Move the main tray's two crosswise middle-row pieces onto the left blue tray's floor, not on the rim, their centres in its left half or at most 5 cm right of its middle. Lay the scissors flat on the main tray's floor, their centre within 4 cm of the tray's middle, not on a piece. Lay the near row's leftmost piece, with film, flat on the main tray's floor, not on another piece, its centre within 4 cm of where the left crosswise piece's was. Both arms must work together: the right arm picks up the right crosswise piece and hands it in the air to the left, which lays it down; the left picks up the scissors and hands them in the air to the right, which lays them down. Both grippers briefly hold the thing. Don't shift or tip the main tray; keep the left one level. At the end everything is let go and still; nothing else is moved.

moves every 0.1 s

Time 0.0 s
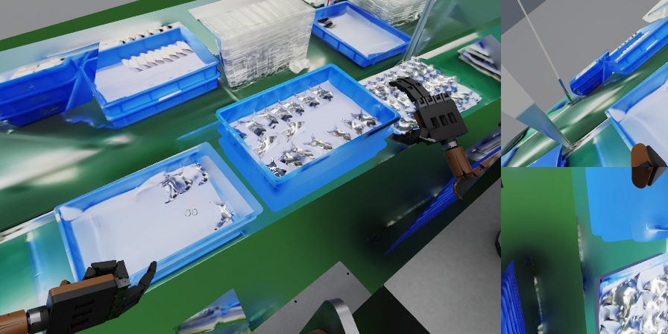C552 R633697447467583545467535412150e720665397 L401696315444537575579497561151e413680229

R501488499
R501476498
R499463495498497501491
R496454492497493501491
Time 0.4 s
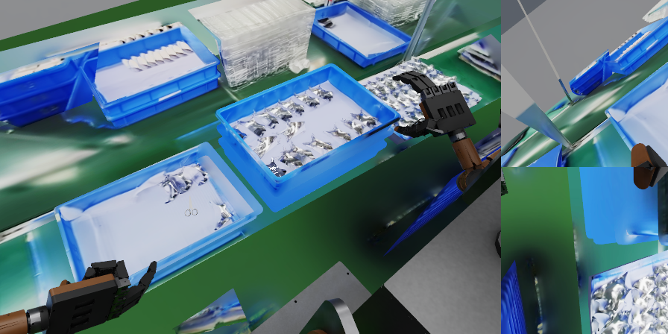C552 R632687446466583543468533411142e723661398 L401696315444537575579497561151e413680229

R478459485501495503483
R461466479506499505484
R450474483506505502487
R445482489505509498487
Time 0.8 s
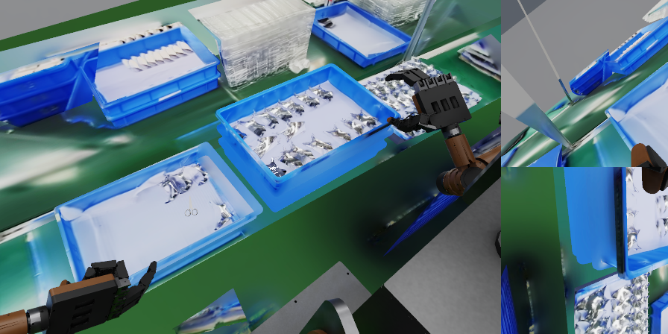C552 R615672439467580550467539414112e710673394 L401696315444537575579497561151e413680229

R441486501497508492490
R441489512490506486491
R443491520486502486493
R445493525483499486493e414519491
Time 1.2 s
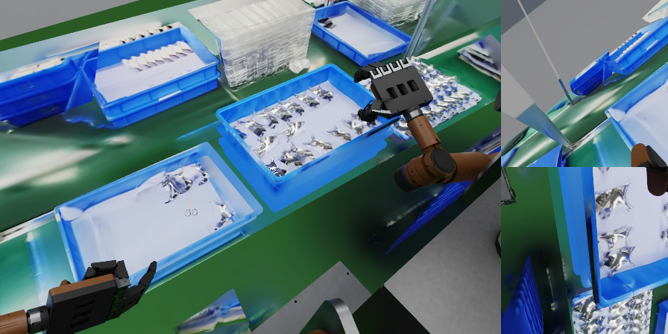C552 R591669446491592538470533411094e678689388 L401696315444537575579497561151e413680229

R446496526481494488492
R444499525480491490493
R443504521482486494491e441487541
R442508517484481497492e467482555
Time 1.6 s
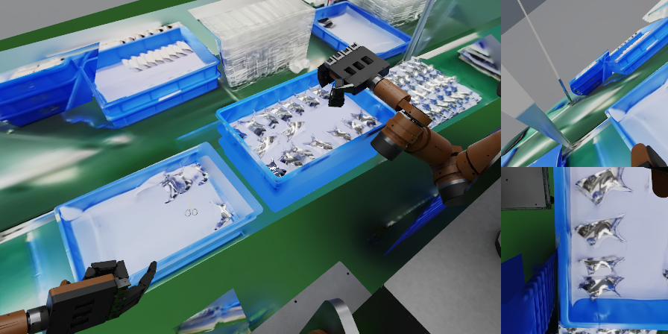C552 R566672455501600509491509401077e649688397 L401696315444537575579497561151e413680229

R447511512490478499500
R446516503493475504500
R454517500495479502500e511490533
R460513501496484499500e499485534
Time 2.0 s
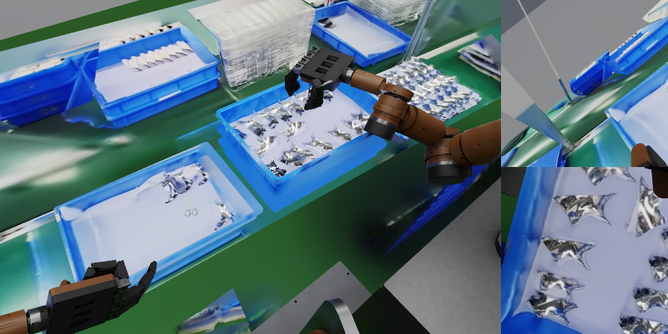C552 R544678456497600497524498403077e649684411 L401696315444537575579497561151e413680229

R470506503498490497500
R481502504498495496500
R490500501499497498500
R497499501
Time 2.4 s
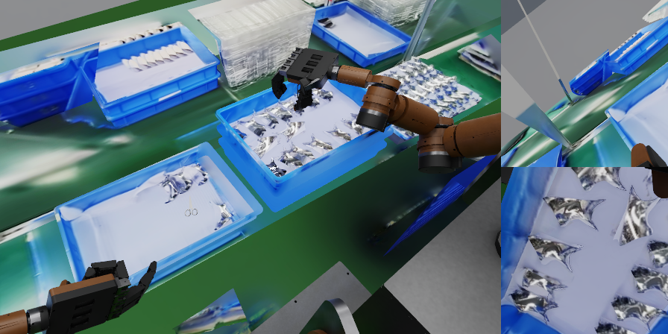C552 R537679457501600495532494405077e646680417 L401696315444537575579497561151e413680229

hold
hold
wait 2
R502505494495500504505
R503510488490499508505
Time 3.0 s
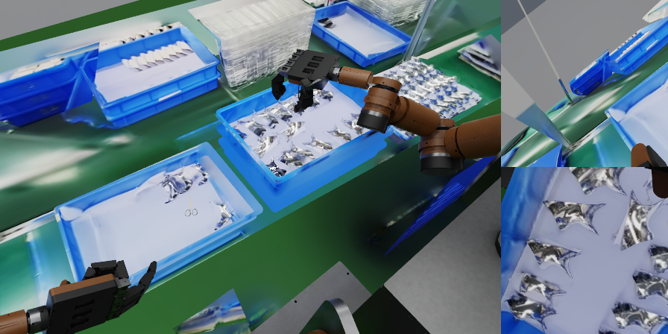C552 R537681455497599490533491406081e648681415 L401696315444537575579497561151e413680229

R504516482485499512509
R505520478481499515508
R507521478481498515509
R507521479482498515506
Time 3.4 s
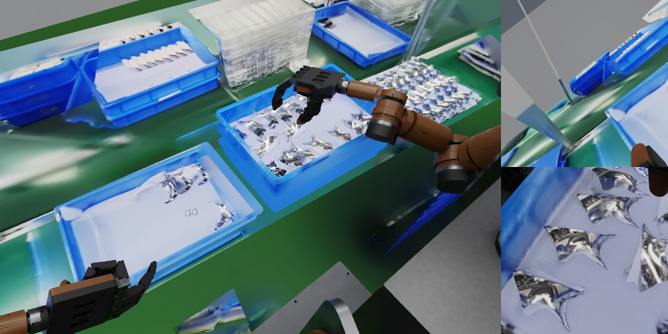C552 R538688446475590464540475412095e659688404 L401696315444537575579497561151e413680229

R505517485487499511505
R504512490491500506500e514504487
R502505495495500503500e509500499
R501503499
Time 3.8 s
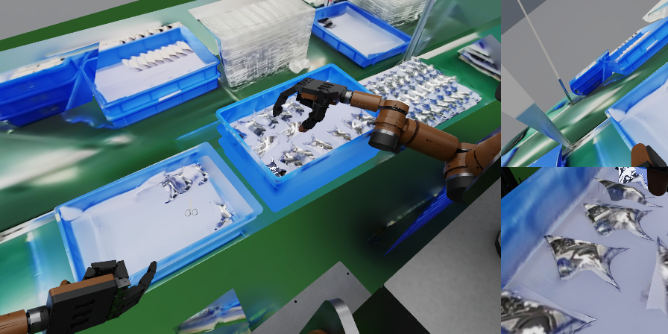C552 R540692442468582454542469415099e664691397 L401696315444537575579497561151e413680229

hold
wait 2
R504506497
R507512494
R508517494
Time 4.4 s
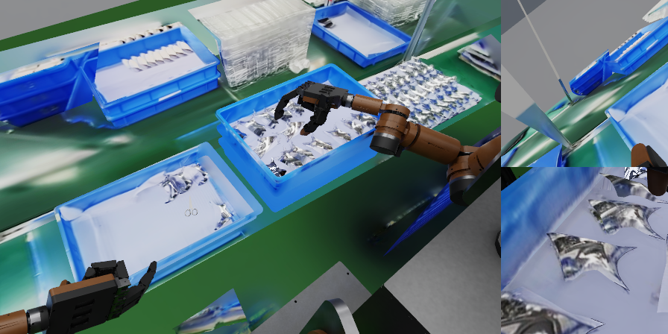C552 R541695440468583454543469415099e666691394 L401696315444537575579497561151e413680229

R508519494
R505518496e508501492
R502516498e505500496
R501514500
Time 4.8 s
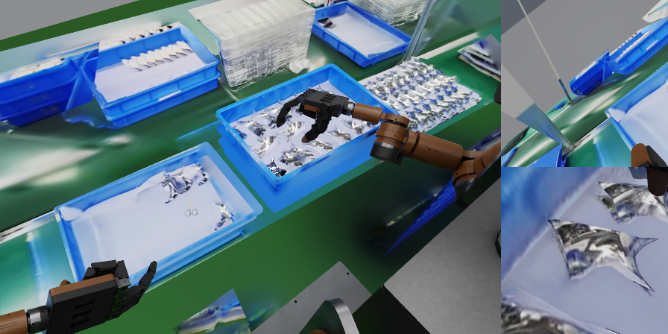C552 R543702439468583454543469415099e669692390 L401696315444537575579497561151e413680229

R501511500
R501507500
R500504500
R505502502500499500500
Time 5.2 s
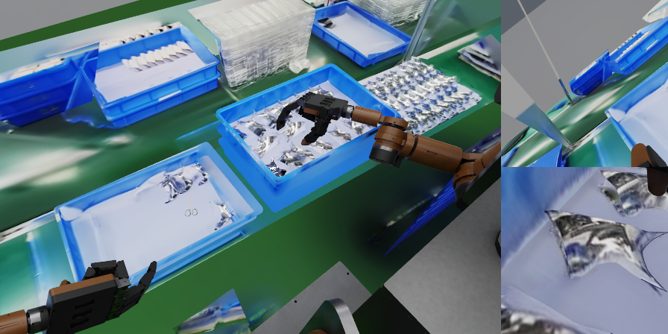C552 R544705439468582453543469415099e669692389 L401696315444537575579497561151e413680229

R510501504500498500500
R512500504500498500500
R512500504500498500500
R512501504500498500500
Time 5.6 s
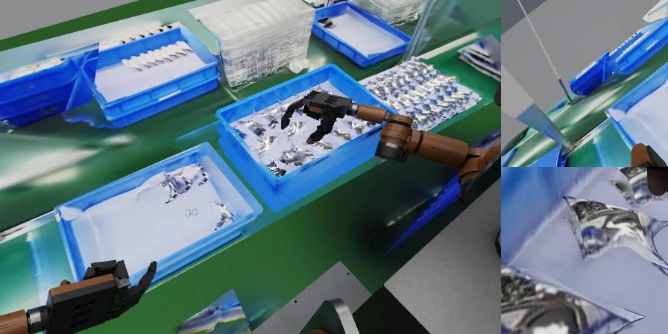C552 R548705441469582452545469417099e674691393 L401696315444537575579497561151e413680229

R511500504501498500500
R507500503
R502501501
hold
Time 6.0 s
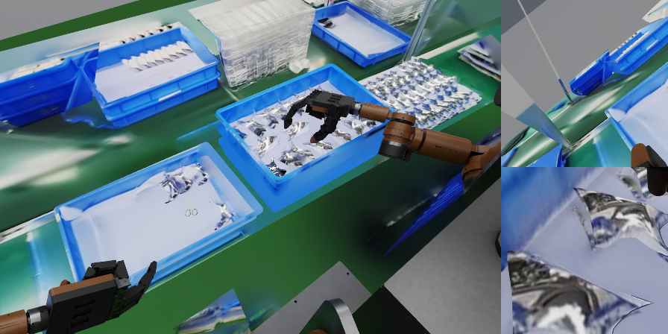C552 R551705441470583452547469417099e678690395 L401696315444537575579497561151e413680229

Re502499504
Re502499504
hold
hold
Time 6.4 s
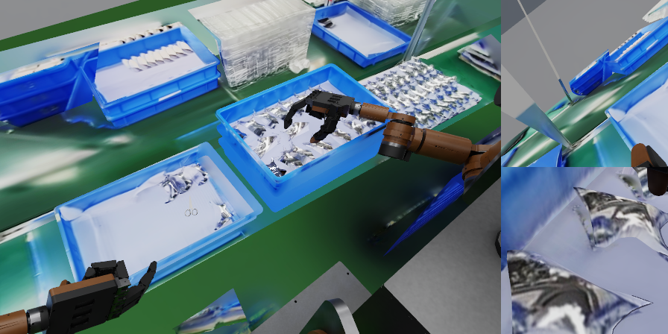C552 R551705441470583453547469417099e678690395 L401696315444537575579497561151e413680229

hold
hold
hold
hold
